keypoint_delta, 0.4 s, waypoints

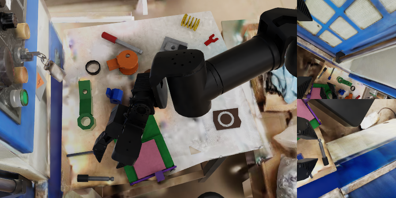R -94 901 196, -31 89 -33, -93 -22 28, 41. L -209 511 -73, -32 84 44, 81 0 59, 108. Camera 1039, 0 93 37, 100 0 0

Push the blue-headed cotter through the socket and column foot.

R479524532455488488475492542
